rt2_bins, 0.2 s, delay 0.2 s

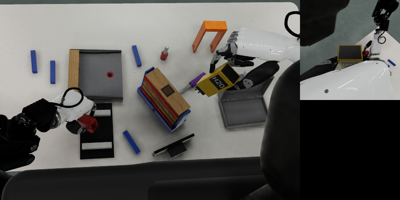R 277 -56 354, -45 66 -61, 67 70 27, 38, tips -36 115 223, -30 170 204, -40 120 159, -60 125 150, -80 130 142. L 290 218 48, -20 -44 -88, 90 -43 1, 28, tips 36 122 223, 32 167 207, 41 123 159, 61 128 151, 82 134 144. Camera 5 181 879, 39 -16 -91, -6 -99 14

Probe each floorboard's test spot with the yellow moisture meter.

0 128 128 128 128 128 128 255 128 128 128 128 128 128 128 128 128 128 128 128 128 128 128 123 145 131 140 114 126 255 128 128 128 128 128 128 128 128 128 128 128 128 128 128 128
